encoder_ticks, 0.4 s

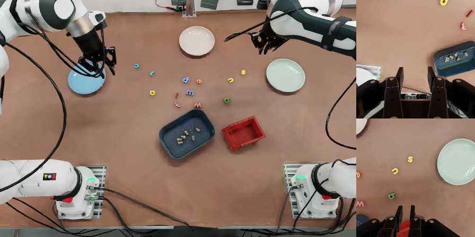R joints 14 0 14 -113 -1 109 33, 481 -273 308, -4 -4 -100, -9 -100 4, 17. L joints 1 -9 -15 -122 -19 95 -22, 385 335 317, -36 -20 -91, 24 -96 12, 40. Camera -50 57 1034, 33 1 -94, -1 -100 -2
2203,2048,2213,768,2036,3293,2426,17,2062,1948,1873,657,1826,3130,1794,40

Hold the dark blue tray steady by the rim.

2236,2018,2248,699,2059,3346,2504,17,2041,1910,1854,572,1757,3164,1759,40
